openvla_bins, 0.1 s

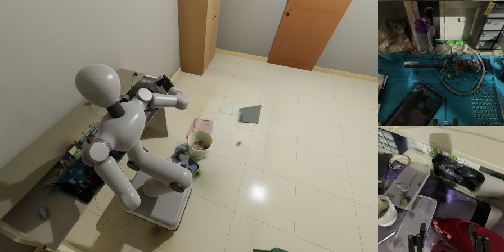R -433 -266 1661, -80 46 37, -13 -75 65, 69. L -676 267 1327, -64 31 70, 33 -71 62, 25. Camera 1236, 0 -66 -75

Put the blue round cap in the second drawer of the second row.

128 128 128 128 128 128 255 127 125 130 128 128 130 54
